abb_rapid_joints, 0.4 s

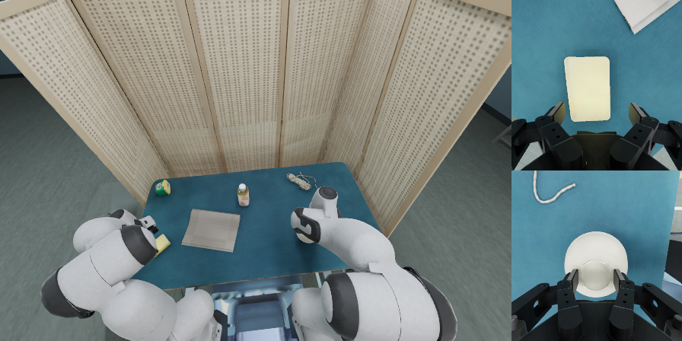R joints -8 -19 -2 -163 1 146 35, 357 -310 150, 3 2 -100, -100 2 -3, 47. L joints 33 10 3 -144 -3 151 44, 375 515 74, -2 -4 -100, -77 -63 4, 85. Camera -50 -19 1123, 64 -4 -77, -10 -100 -3
T_ROB_R: MoveAbsJ [-8.5,-19.2,-1.6,-163.2,1.4,145.8,34.7], vmax, fine, tool0;
T_ROB_R: g_MoveTo 46.8;
T_ROB_L: MoveAbsJ [32.8,9.5,2.6,-143.6,-3.3,151.0,44.0], vmax, fine, tool0;
T_ROB_L: g_MoveTo 84.8;

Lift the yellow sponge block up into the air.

T_ROB_R: MoveAbsJ [-10.0,-17.1,-0.8,-163.3,-0.2,146.2,34.8], vmax, fine, tool0;
T_ROB_R: g_MoveTo 6.8;
T_ROB_L: MoveAbsJ [32.5,9.3,3.9,-143.8,-1.9,153.0,41.4], vmax, fine, tool0;
T_ROB_L: g_MoveTo 85.0;
